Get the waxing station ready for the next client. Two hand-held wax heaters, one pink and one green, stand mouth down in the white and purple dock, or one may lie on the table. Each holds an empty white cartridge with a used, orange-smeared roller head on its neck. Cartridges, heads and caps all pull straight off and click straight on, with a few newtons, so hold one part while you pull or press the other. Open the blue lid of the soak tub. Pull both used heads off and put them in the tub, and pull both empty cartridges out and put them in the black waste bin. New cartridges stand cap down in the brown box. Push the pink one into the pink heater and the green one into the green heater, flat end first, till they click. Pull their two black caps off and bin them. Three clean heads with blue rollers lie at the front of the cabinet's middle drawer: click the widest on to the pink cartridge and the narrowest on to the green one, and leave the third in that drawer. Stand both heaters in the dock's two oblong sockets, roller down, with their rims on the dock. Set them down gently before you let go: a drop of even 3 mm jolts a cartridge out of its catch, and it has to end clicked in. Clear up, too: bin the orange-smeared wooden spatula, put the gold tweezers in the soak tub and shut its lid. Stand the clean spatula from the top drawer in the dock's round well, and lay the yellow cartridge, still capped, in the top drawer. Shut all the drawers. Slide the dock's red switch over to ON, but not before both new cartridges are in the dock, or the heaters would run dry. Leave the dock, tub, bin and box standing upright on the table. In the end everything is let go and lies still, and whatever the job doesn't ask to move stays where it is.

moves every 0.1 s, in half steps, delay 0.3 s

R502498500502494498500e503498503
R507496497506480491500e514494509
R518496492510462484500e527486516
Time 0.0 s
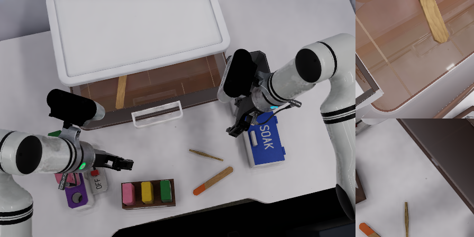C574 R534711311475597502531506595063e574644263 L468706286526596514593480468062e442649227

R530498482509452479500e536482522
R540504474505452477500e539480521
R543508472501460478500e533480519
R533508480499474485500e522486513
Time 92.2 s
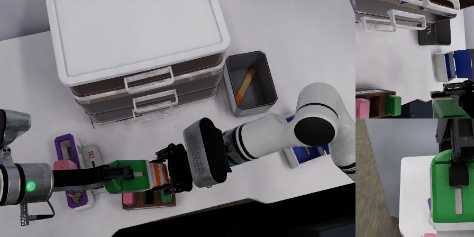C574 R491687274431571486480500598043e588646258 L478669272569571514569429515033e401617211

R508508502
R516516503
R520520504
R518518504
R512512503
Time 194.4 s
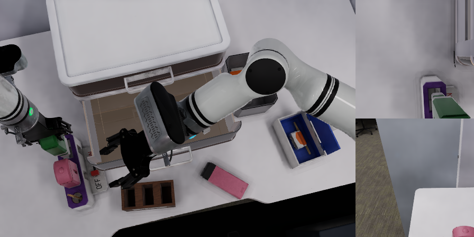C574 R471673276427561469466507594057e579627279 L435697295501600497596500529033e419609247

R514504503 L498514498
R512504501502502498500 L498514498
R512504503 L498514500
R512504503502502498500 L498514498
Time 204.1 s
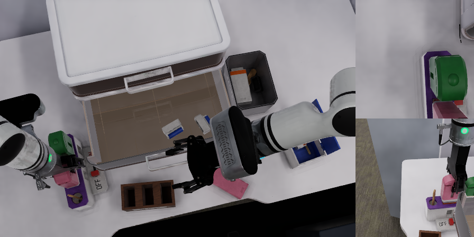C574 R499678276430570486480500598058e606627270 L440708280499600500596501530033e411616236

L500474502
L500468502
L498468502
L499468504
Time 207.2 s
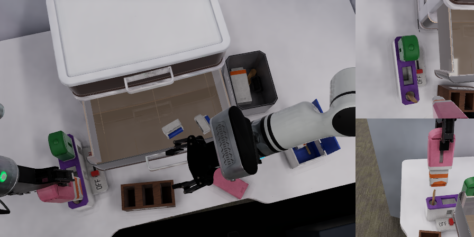C574 R499678276430570486480500598058e606627270 L449673269523597504595477521033e400604223

L577470525514490452490e516558456
L530486513506494481490e508524481
L508496502
hold
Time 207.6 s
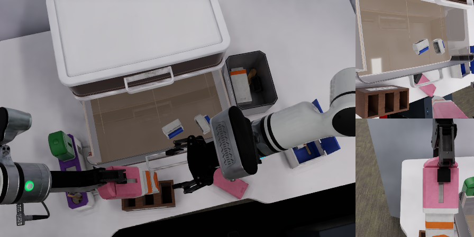C574 R499678276430570486480500598058e606627270 L476671271565575512573434514033e402620213

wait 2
R493510496
R485518493
R482522488
R486518491
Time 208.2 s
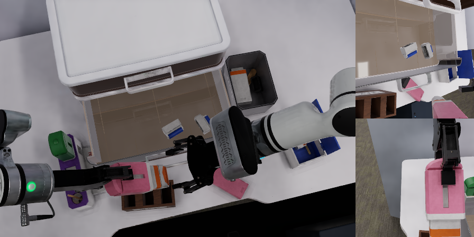C574 R499678276430570486480499598058e606627270 L478670272569571514570430514033e403622211

R483518494
R480520496
R478520495
R477520495
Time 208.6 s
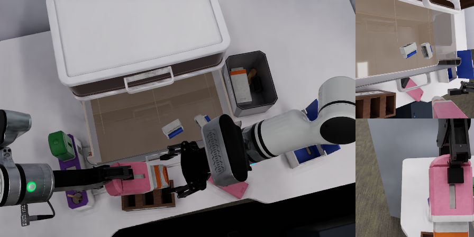C574 R496682274430570486480499598058e604629269 L478670272569571514570430514033e403622211

R477520495
R487510495500500502460
R494502499500500502460
R498502500500500500460
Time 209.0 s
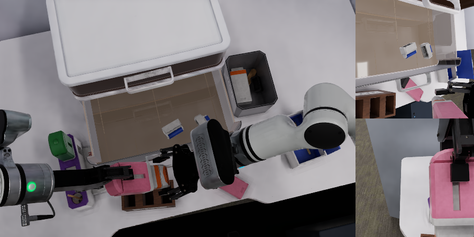C574 R492687274430570486480500598058e601632269 L478670272569571514570430514033e403622211

R498502500498500500460
R500500500498500500460
R500500500500500500460
R508508502
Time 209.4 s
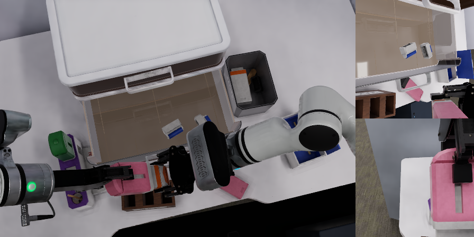C574 R491687274430570486480500598043e600633269 L478670272569571514570430514033e403622211

R514516501
R520520502
R518518504
R513512505
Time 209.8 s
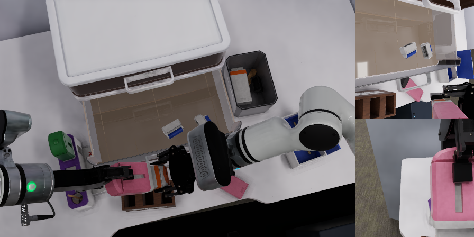C574 R492688274430570486480499598043e600633268 L478670272569571514570430514033e403622211

R514504503
R516498503
R516496503
R512496503
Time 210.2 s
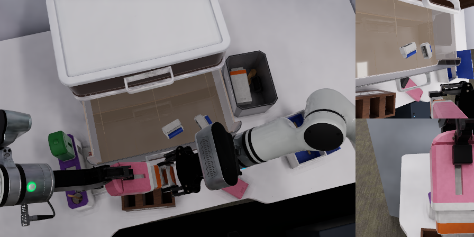C574 R495691274430570486480500598043e602634266 L478670272569571514570430514033e403622211

R512488503
R516480503
R518476504
R520478504
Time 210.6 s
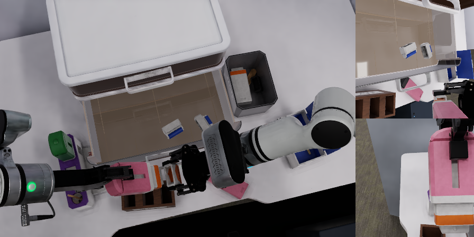C574 R497691275430570486480500598043e604633266 L478670272569571514570430514033e403622211

R512486501
R506496499
hold
hold
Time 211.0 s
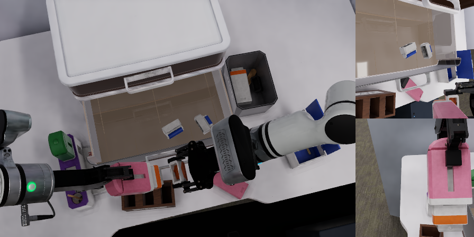C574 R500686276430570486480499598043e607630266 L478670272569571514570430514033e403622211

hold
R576556516496502479490e522488492
R728642533490506443490e558468476
R689614526492508453490e547474480
R656572505489508465490e537476481
R580532497493502484490e518486492
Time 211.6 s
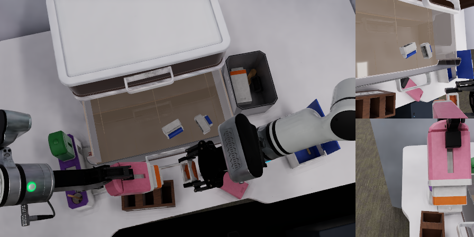C574 R513694277438577485480503598043e610629265 L478670272569571514570430514033e403622211

R545518499496504489490
hold
hold
hold
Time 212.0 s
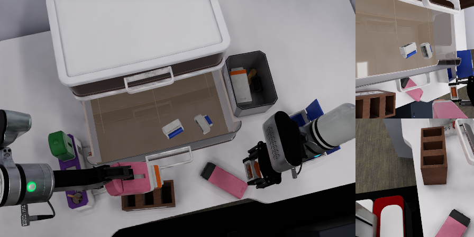C574 R540708279456588483486512598043e617624262 L478670272569571514570430514033e403622211

hold
R515518514503496495490e494500507
R560560546513488476490e483498521
R615594584526480456490e470496534
R647594607530472445490e463494539
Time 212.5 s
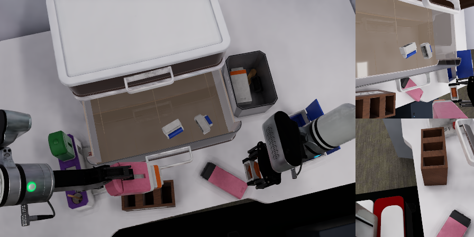C574 R541708280457588482485512598043e616624263 L478670272569571514570430514033e403622211

R645568607528472447490e463494537
R596534576520480465490e474494525
R536510532507492487490e490498510
R505502507
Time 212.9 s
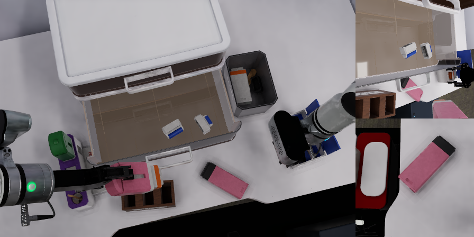C574 R566726296489599494472502596043e611623268 L478670272569571514570430514033e403622211

hold
hold
hold
hold
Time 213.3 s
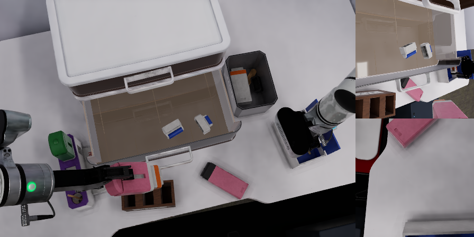C574 R575728303500600500466500594043e609623271 L478670272569571514570430514033e403622211

R498512500
R498524500
R498528500
R500530500
R500530498
R500530498
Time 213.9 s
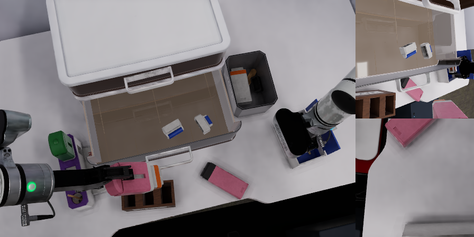C574 R574731303500600499466500594043e607624271 L478670272569571514570430514033e403622211

R498530498
R500522498
R500510498500500500514
R500500500500500500512
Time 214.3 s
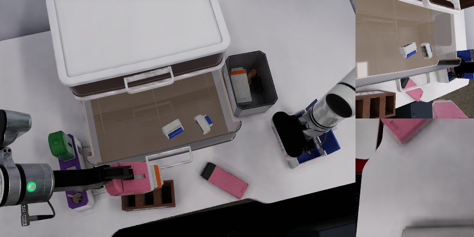C574 R574737304500600500466500594044e605627270 L478670272569571514570430514033e403622211

R500500500500500500510
R503502503
R502504502
hold
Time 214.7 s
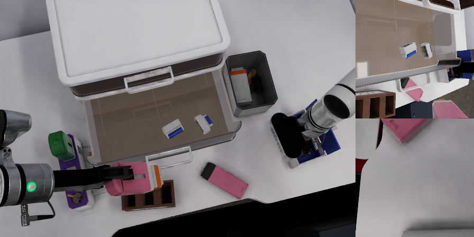C574 R574738303500600499466501594053e604628270 L478670272569571514570430514033e403622211

hold
hold
R500488500
R502476500
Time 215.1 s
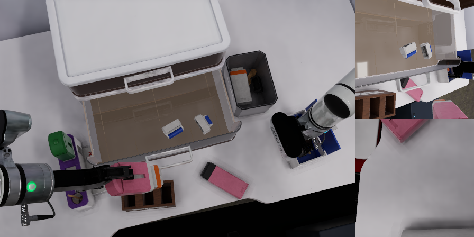C574 R574738304500600499466500594054e604628270 L478670272569571514570430514033e403622211

R504470501
R504470501
R502474500
R504474501
R504470501
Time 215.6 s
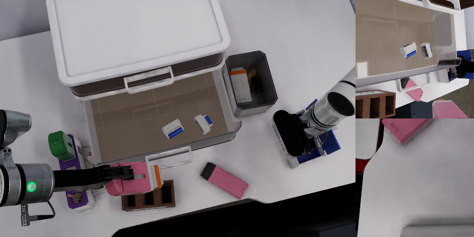C574 R574734304500600500466500594054e606626271 L478670272569571514570430514033e403622211

R504470501
R504482501
R502494500
hold
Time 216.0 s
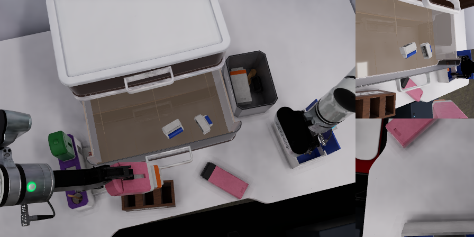C574 R574728304500600500466500594054e608623271 L478670272569571514570430514033e403622211

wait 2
R473480500499504506500e499494506
R411430503496510520500e494480517
R349372500493512531500e485466530
R330340482492508535500e483458533
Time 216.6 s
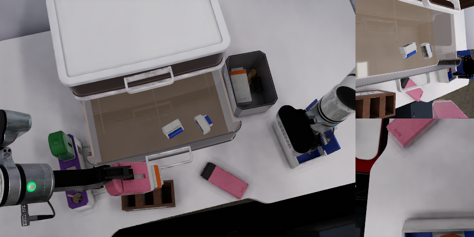C574 R574726304499600499466500594054e609621272 L478670272569571514570430514033e403622211

R360346464492500529500e483458529
R421396469495494515500e488470520
R472458486499496504500e494486509
R498494498
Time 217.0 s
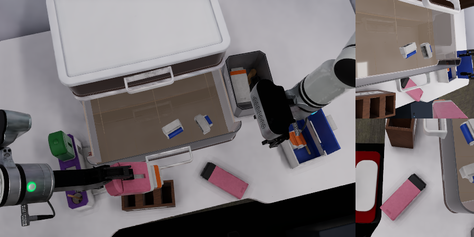C574 R544700301477597495475499597054e607615276 L478670272569571514570430514033e403622211

R502500500
hold
hold
hold
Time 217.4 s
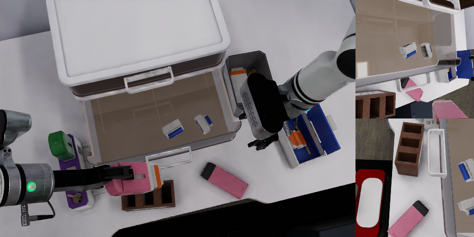C574 R537691298473596493473499596054e605613278 L478670272569571514570430514033e403622211

R474500486498500508500e501512496
R409492450494502527500e495540487
R336468407489504551500e489568473
R308434385484506564500e486582462
R330410396483508562500e484576460
R392424432486506544500e488552469
R455466470494502519500e495522485
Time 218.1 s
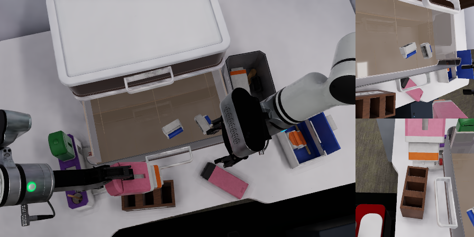C574 R515686286451586490476498597054e604620275 L478670272569571514570430514033e403622211

R491494494
hold
hold
hold
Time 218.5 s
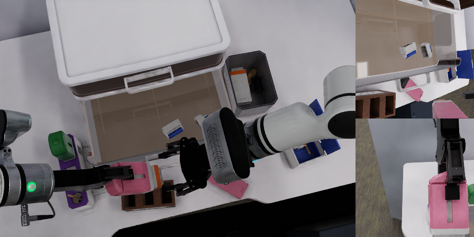C574 R496674274431571486479500598054e602630270 L478670272569571514570430514033e403622211

R490506498
R482516496
R478520495
R482514498
R482514496
R480518496
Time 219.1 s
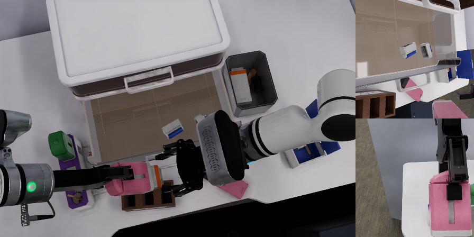C574 R494676274431571486479500598054e600631270 L478670272569571514570430514033e403622211

R478518495
R476518497
R477518495
R486510497
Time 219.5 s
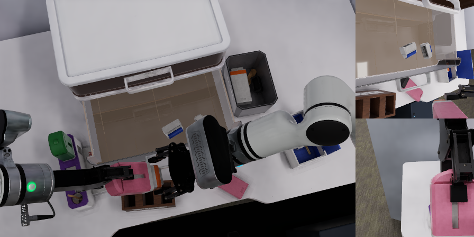C574 R491680273431571486480500598054e598633270 L478670272569571514570430514033e403622211

R494502499500500500460
R498500502500500500460
R498500500500500500460
R500500500500500500460
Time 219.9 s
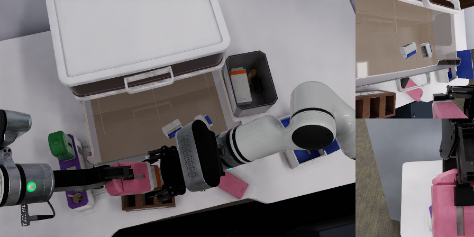C574 R487683273430570486480500598049e595635269 L478670272569571514570430514033e403622211

R500500500500500500460
L498496500
L494490499500500502490
L492486498499500504490
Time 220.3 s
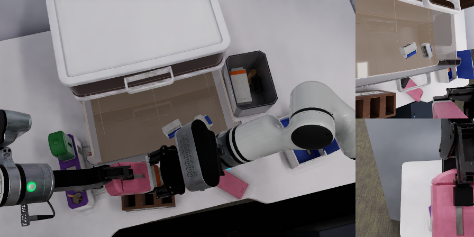C574 R487683273431571486480500598044e595635269 L478670272569571515570430514033e403622211

L492486498499500506490
R504504501 L490486498
R506506501 L490484498501500504490
R509510504 L490484498
R513514505 L490484500501502504490
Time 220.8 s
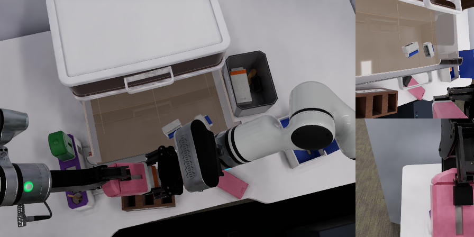C574 R486681272429569485479500598044e594635269 L477668271567573514571432516033e402620212

R515518505 L490484500499500506490
R517520508501502494490 L488484499
R521524509502502492490 L488484499501500504490
R523528507500500490490 L488484499501500506490
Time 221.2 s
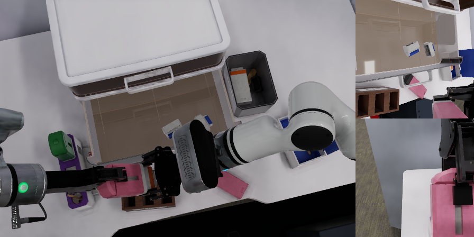C574 R484679272428567485479500598044e594635270 L475665270565575513573434516033e401617212

R525530509500500490490 L486484499
R527530510500502490490 L488484499501500504490
R506502501 L488494499502502490490
R504502501 L483500502505502478490
